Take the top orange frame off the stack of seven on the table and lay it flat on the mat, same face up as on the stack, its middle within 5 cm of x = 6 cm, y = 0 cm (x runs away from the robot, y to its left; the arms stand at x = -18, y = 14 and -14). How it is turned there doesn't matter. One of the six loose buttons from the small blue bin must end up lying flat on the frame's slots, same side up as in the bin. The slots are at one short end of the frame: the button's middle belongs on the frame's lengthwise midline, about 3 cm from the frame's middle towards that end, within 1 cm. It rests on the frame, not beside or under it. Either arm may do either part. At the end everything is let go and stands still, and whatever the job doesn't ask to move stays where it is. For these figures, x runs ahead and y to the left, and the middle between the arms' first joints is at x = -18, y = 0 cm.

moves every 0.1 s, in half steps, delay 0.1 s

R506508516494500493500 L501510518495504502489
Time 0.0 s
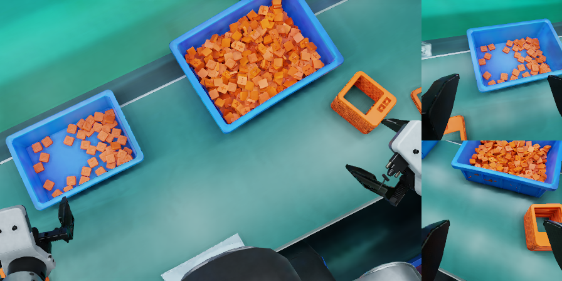C578 R557713296437559551566505575082e576696232 L437718277489561578598493520082e470709219

R511516531491500485500 L501522533490510504489
R518526544483500478500 L501534555484514508476
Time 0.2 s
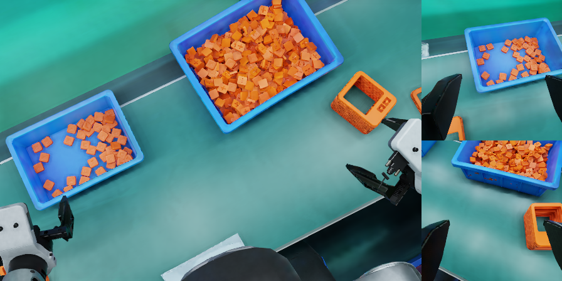C578 R558714298439562548565505576082e577696235 L438720280491563577598493517072e470709221

R522532550480500474500e542470565 L500540563478518510481
R519528538484502480500e536470550 L501532550484514508490
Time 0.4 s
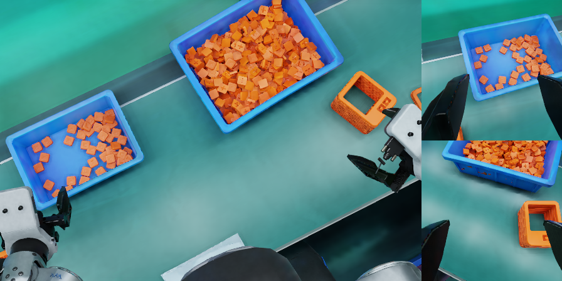C578 R560716303444570545564502576082e581693240 L438723285494567574599496512054e468708224

R514530534485502485500 L500536548481514509477
R512528540485502485500 L500538556481514509478
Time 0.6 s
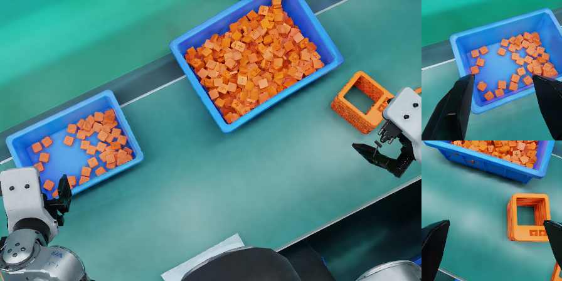C578 R561719306448575541565503576082e583691245 L438727289495570571600499508043e467706228

R516524544486500481500 L501536559481516509489
R522530540483502478500 L500548552481516509492
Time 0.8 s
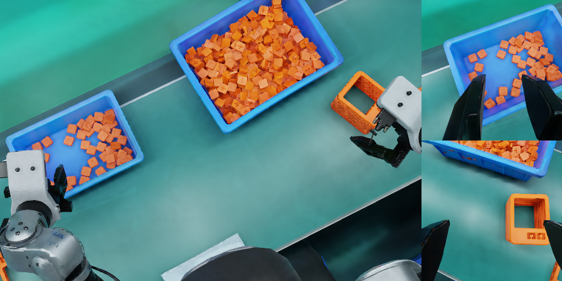C578 R562721310451579538564503577082e584690250 L439730295497575567600502503032e466705232

R522532540483502478500 L502552548481518509493
R522530540485502479500 L502548546482518508500
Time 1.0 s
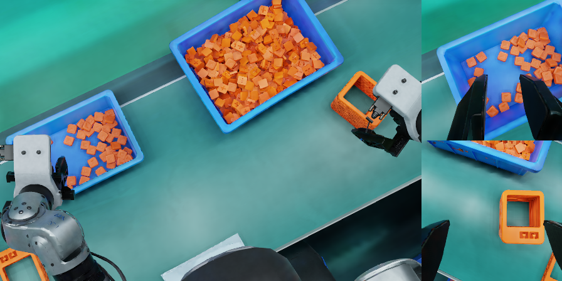C578 R563723313456584533564503577082e584688255 L438735298497579562600505498026e465703236

R521532533486502481500 L502544536490512504500
R519530527490502483500 L501540524497504503500
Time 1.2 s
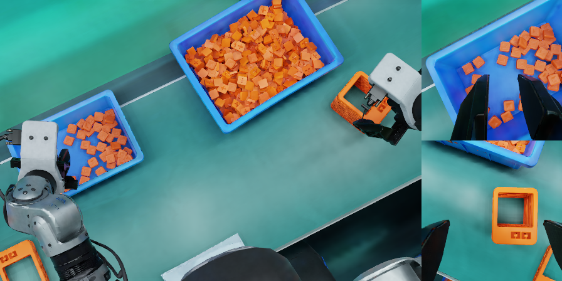C578 R564726316461587529564503577082e583687260 L439739301499582557600506493026e465701239

R516524524492502484500 L500532522
R514518523495500487500 L502518522
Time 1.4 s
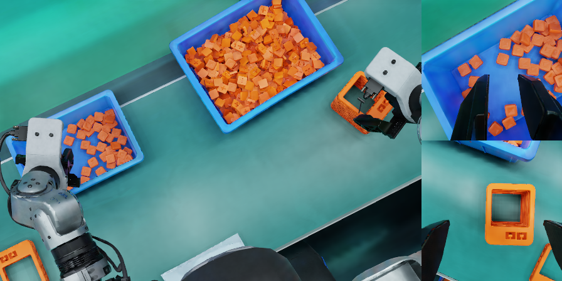C578 R565729318465590526564503576082e582686263 L439744302499583556600506493026e465700240

R511510520498500490500 L499508519
R509508515499500493500 L499504517
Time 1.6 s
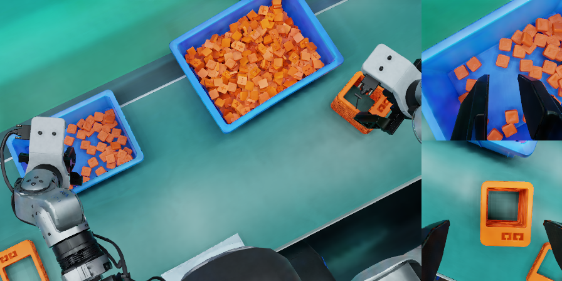C578 R566731319467591524564503577082e581686265 L439746303499583556600506493026e465700241

R507504514500500494500 L499502517
R506502516502500494500 L499502517
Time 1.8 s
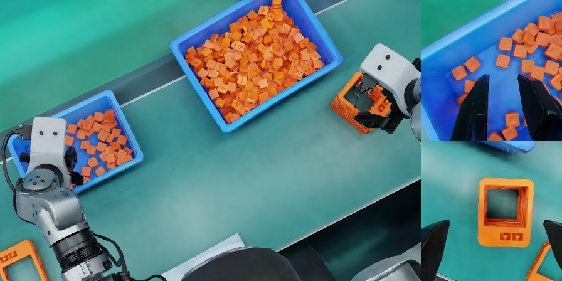C578 R566732319468592522564503577082e581686266 L439747303499583556600507493026e465700241

R506500516 L499500517
R506500518503502497500 L499498517
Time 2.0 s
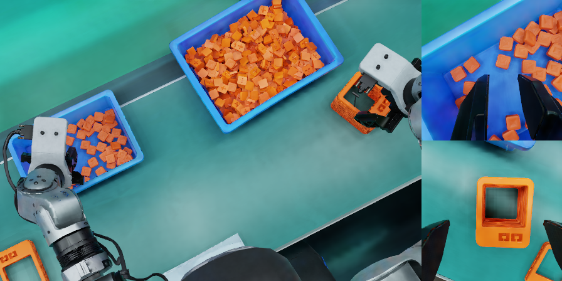C578 R566733319469593522564503577082e580686266 L439749303499583556600507493026e465699242

R504500517503502497500 L500498515
R502500516 L500498515
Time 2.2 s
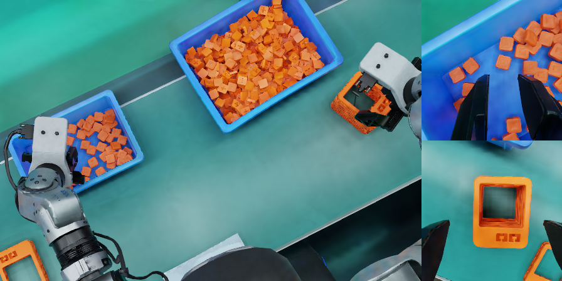C578 R567734320470593522564503576082e580686267 L439750304499583556600507493026e465699242

R502498512502500496500 L500494515
R502494512 L500490515
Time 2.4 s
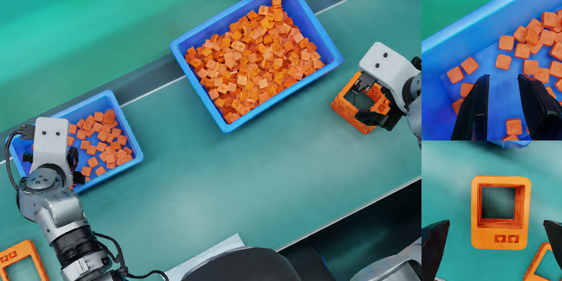C578 R567735320471593522564503576082e579686267 L439750304499583556600507492026e465699242

R502492512 L500486515
R504490512 L500486515
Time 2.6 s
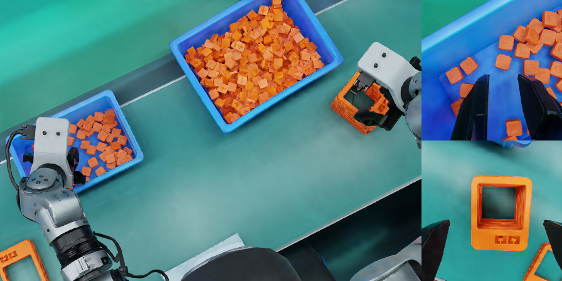C578 R567735320471593521564503576082e579686267 L439751304499583556599507492026e465699242

R501488513 L500486515
R501488513 L500490511
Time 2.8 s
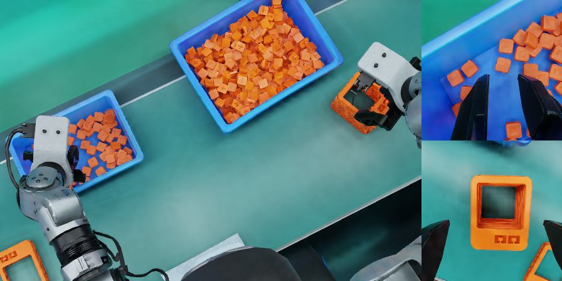C578 R567735320471593521564502577082e579686268 L439749305499582557599507493026e465698243

R502492510 L500494506
R502496505
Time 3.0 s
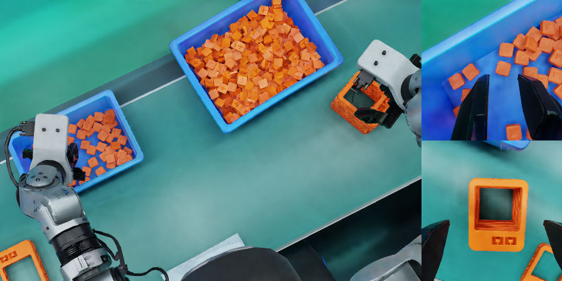C578 R567734321472593522564501577082e579686268 L439749305499582558599507493026e465698243

R501496503
R501496503
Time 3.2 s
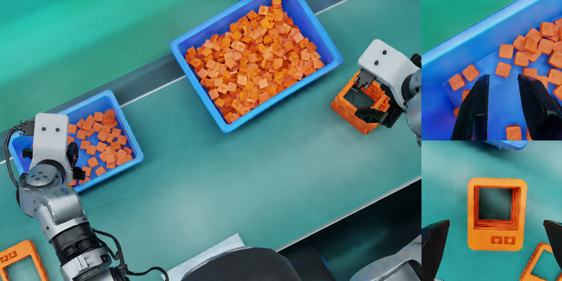C578 R567734321472593522564501576082e579686268 L439749306499582558599507493026e465698243

hold
hold
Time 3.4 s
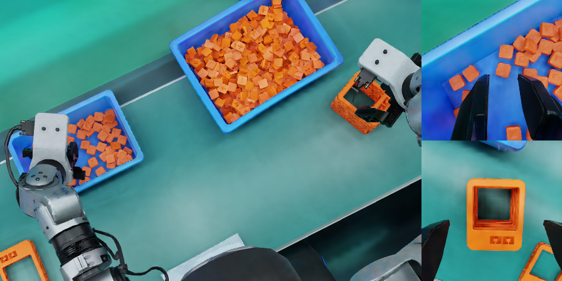C578 R567734322472593523565501576082e579686268 L439749306499581558599507493026e465698243

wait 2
R500504500 L499502502
R501508498 L499504502
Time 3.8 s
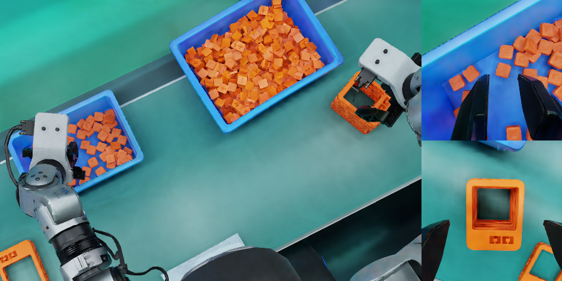C578 R567734322472593523565501576082e579686268 L439749306499581558599507493026e465698243

R501512498 L500508504
R502514496 L498508504
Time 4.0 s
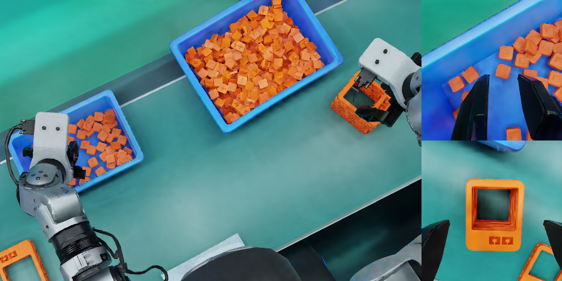C578 R567734322472593523564500577082e579686268 L439749306499581558599507492026e465698244

R504516495 L498508504
R502512494 L499506502
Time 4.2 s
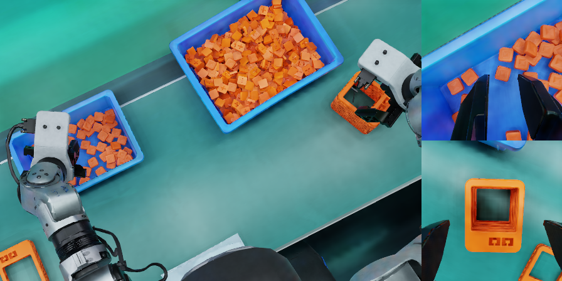C578 R567735322472593523564500577082e579686268 L440750307499581558599507492026e465697244

R502514494 L497506501
R502516494 L497506501
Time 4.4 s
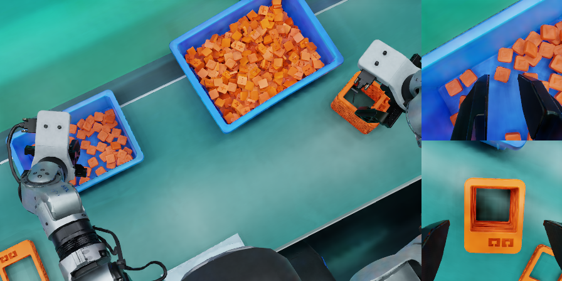C578 R567735322472593523564500577082e579686268 L440750307499581558599507492026e464697245

R502518494 L497508501
R502518494 L496508500
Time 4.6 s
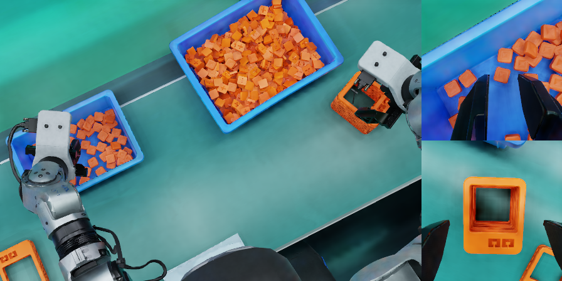C578 R568736322472593524564500577082e579687268 L440751307499581558599507492026e464696245

R502518494 L496508500
R500518494 L497508501
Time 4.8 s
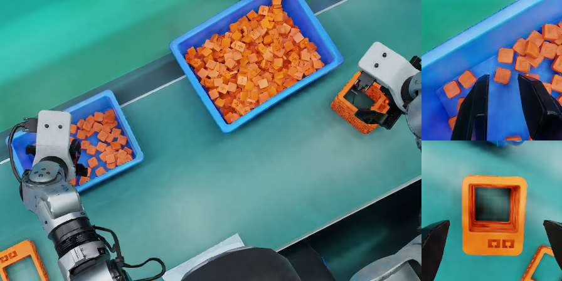C578 R568737322472593524565500576082e578687268 L440752307499581558599507492026e464696246

R500518494 L497508501
R500516496 L498510499
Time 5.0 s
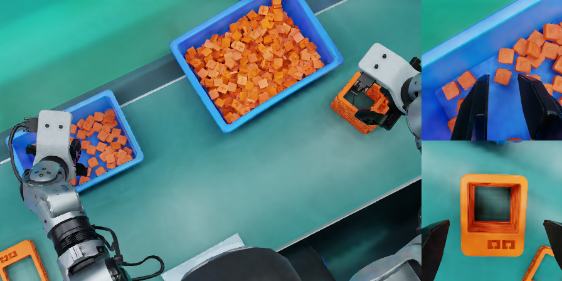C578 R568738322472593524565500576082e578687267 L440752308499581558599507492026e464695246

R500518496 L496510498
R498518495 L496510498
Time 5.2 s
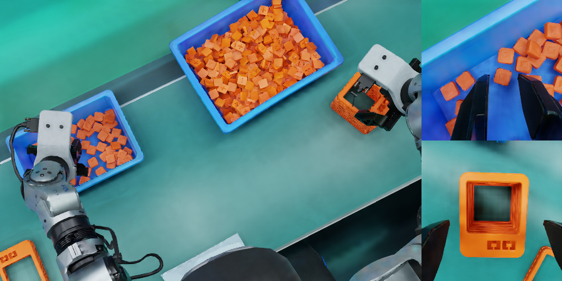C578 R568739321472593524565500576082e578688267 L440753308499581558599507492026e463694247

R498518495 L496508498
R497516497 L498510499
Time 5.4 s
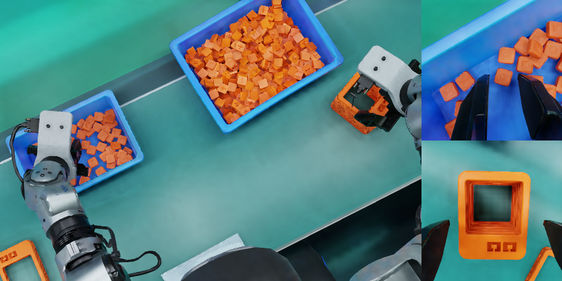C578 R568741321472593524565500576082e578688267 L440754308499581558599507492026e463694247

R497514497 L498508499
R497510497 L499508497
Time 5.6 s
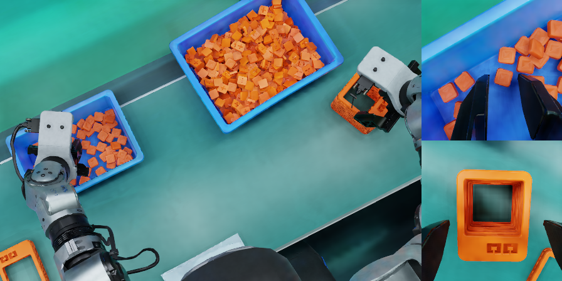C578 R568741321472593524565500576082e577688267 L440755308499581558599507492026e463693248

R498508495 L497508497
R495506496 L496502498
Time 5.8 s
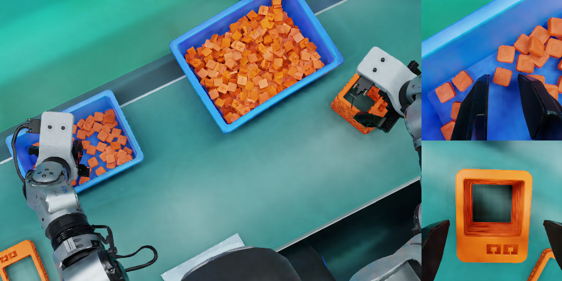C578 R568742321472593524565500576082e577688268 L440755308499581558599507492026e462692248

R495506496 L499504497
R495506496
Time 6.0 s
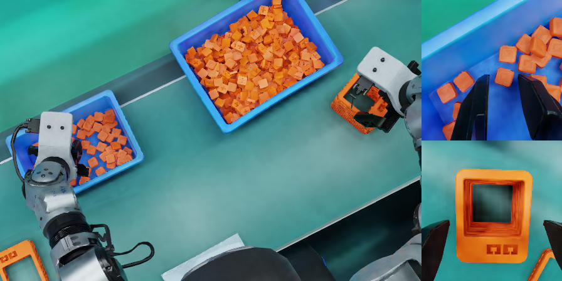C578 R568742321472593523565501576082e577688268 L439755308499581558599507492026e462691249

R497504497 L502504496
hold
